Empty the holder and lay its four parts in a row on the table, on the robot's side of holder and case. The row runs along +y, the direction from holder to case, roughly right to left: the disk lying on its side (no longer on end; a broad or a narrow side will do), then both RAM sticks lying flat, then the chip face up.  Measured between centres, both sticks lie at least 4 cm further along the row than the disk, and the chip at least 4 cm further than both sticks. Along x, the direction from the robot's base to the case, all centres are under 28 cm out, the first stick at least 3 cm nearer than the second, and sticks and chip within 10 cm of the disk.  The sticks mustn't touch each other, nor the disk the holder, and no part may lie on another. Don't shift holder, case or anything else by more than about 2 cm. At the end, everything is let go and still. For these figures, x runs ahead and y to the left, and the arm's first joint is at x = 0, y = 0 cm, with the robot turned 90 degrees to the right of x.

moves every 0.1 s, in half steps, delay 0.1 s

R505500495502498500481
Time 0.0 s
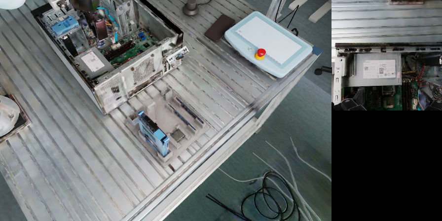C563 R442638384488599498440495580088

R508500489504494499481
R520502472508486499481
R530502456514478498490
R546502432521464497491
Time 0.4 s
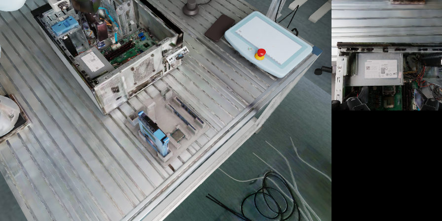C563 R443638382488599499438494578073

R558504411529454496500
R576504385537440493500
R591506363544430492500
R606506345550422491500
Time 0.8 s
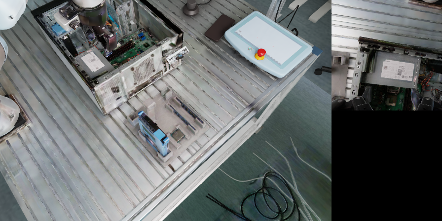C563 R449639372489599508425486564069

R612506331554416489500
R617506322556412489500
R618506318558410488500
R620506314558408488500
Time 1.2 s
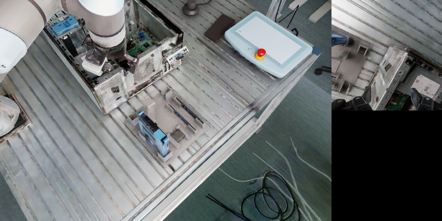C563 R463640353486596525408478531069

R620508314558408488500
R618510314558408488500
R618514314558408488500
R611518325556414489500
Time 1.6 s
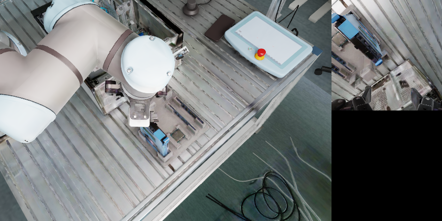C563 R477641332477589540403480489069

R603520334552418491500
R588520359545430492500
R575520377539438493500
R560518403531452494500
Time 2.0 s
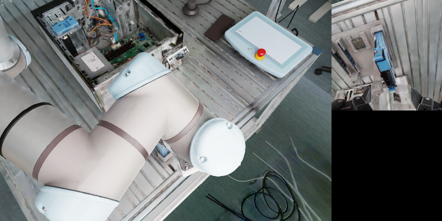C563 R490642312465580548412490453069

R547514422525462495500
R534510444517472496500
R524508459512480498500
R516504474508488499500
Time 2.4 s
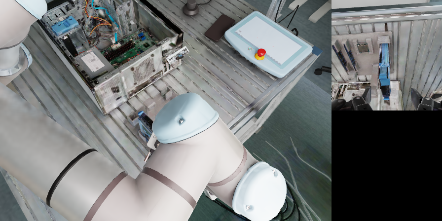C563 R496644302458575550422498438069

R508504485504492501500
R505502491
R503502494
hold
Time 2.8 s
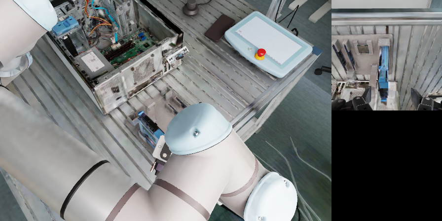C563 R497645300456574551424500435069

hold
hold
hold
hold
